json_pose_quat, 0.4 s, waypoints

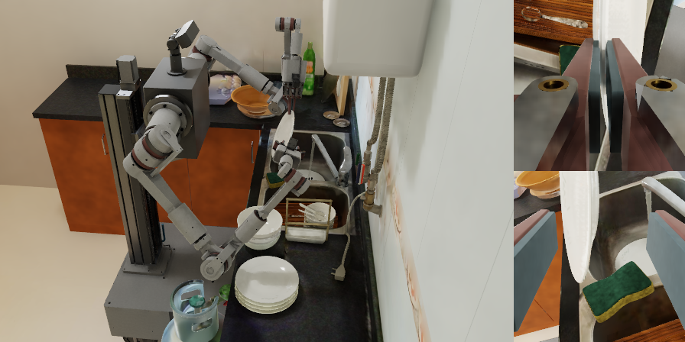R 411 -107 288, 2 95 -31, 95 -11 -30, 45. L 404 94 324, -3 -37 -93, -96 -26 13, 3. Camera 452 -1621 1215, -9 82 -56, 99 10 0
{"right": {"position": [0.411, -0.107, 0.288], "rotation": [0.471, -0.660, -0.470, -0.347], "gripper": 0.045}, "left": {"position": [0.404, 0.094, 0.324], "rotation": [0.160, 0.787, -0.588, 0.101], "gripper": 0.003}}

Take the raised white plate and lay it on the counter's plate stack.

{"right": {"position": [0.404, -0.100, 0.289], "rotation": [0.477, -0.652, -0.482, -0.339], "gripper": 0.046}, "left": {"position": [0.403, 0.086, 0.330], "rotation": [0.154, 0.797, -0.575, 0.101], "gripper": 0.000}}
